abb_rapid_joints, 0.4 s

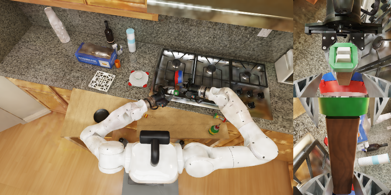R joints -124 9 119 -107 22 -32 26, 475 -163 178, 46 79 -41, 49 16 86, 22. L joints 57 -50 -46 -132 11 25 -28, 422 -118 203, 55 -82 -16, -48 -15 -86, 52. Camera -111 20 1102, 47 3 -88, 3 -100 -1
T_ROB_R: MoveAbsJ [-124.1,8.9,119.0,-106.5,21.5,-31.9,26.1], vmax, fine, tool0;
T_ROB_R: g_MoveTo 21.8;
T_ROB_L: MoveAbsJ [56.8,-49.5,-46.0,-132.0,11.0,25.2,-27.5], vmax, fine, tool0;
T_ROB_L: g_MoveTo 52.2;

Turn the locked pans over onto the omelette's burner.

T_ROB_R: g_MoveTo 0.0;
T_ROB_L: MoveAbsJ [54.2,-53.5,-43.0,-127.5,13.1,25.0,-27.8], vmax, fine, tool0;
T_ROB_L: g_MoveTo 51.6;
